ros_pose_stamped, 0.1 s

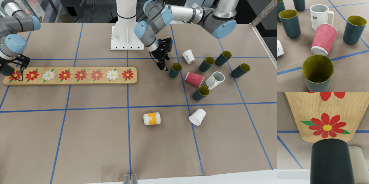R 348 -784 138, 0 -82 -58, 100 0 0, 68. L 359 260 124, 21 63 -75, 96 -29 2, 88. Camera 856 3 810, -41 7 -91, 6 100 5
right_pose: {position: {x: 0.3480, y: -0.7835, z: 0.1384}, orientation: {x: 0.629, y: 0.627, z: -0.324, w: 0.327}}
right_gripper: {position: 0.0681}
left_pose: {position: {x: 0.3585, y: 0.2598, z: 0.1236}, orientation: {x: -0.748, y: -0.561, z: -0.289, w: 0.203}}
left_gripper: {position: 0.0876}

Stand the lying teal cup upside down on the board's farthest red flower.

right_pose: {position: {x: 0.3480, y: -0.7836, z: 0.1385}, orientation: {x: 0.629, y: 0.627, z: -0.324, w: 0.327}}
right_gripper: {position: 0.0274}
left_pose: {position: {x: 0.3453, y: 0.2766, z: 0.1226}, orientation: {x: -0.750, y: -0.518, z: -0.337, w: 0.234}}
left_gripper: {position: 0.0873}
